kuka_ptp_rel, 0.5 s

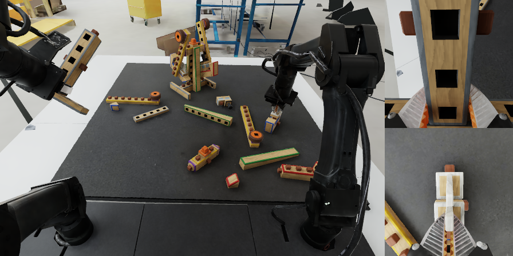R joints 2 125 95 -48 8 30, 467 -323 81, 22 -14 -97, -56 -83 -1, 5. L joints 20 44 65 -65 12 42, 209 318 322, 72 3 -70, -32 -88 -36, 31. Camera -218 11 557, 77 0 -64, 1 -100 1

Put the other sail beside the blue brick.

R: PTP_REL {A1 0.07, A2 0.29, A3 -1.09, A4 -0.09, A5 -0.13, A6 -0.05}
R: GRIP(0.0)
L: GRIP(19.5)
